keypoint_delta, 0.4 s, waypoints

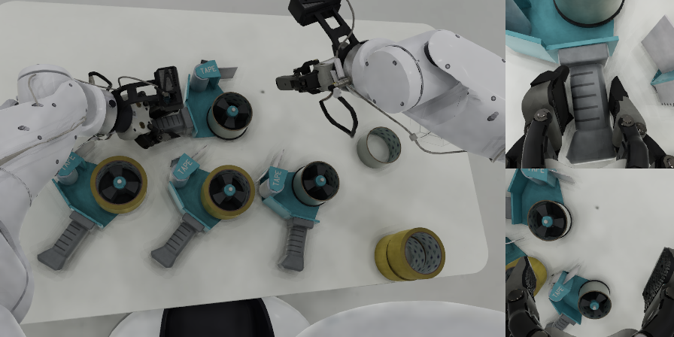R 251 638 345, -22 89 41, 88 0 47, 109. L 43 821 299, 75 64 18, 23 0 -97, 36. Camera 848, 23 94 26, 97 -24 0

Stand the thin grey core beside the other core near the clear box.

R454506498503500502495501499 L524431484490495559502495488
